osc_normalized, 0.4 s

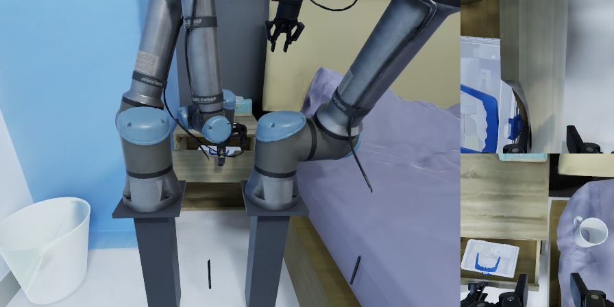R 399 -244 386, 44 3 -90, 8 -100 1, 45. L 343 -29 -51, 40 0 -92, -92 -1 -40, 40. Camera -563 -1 375, 91 -7 -40, -6 -100 3

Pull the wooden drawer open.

[0.229, -0.215, -0.460, -0.110, 0.184, 0.274, 0.12, -0.511, -0.007, 0.024, -0.004, 0.306, -0.001, 0.10]
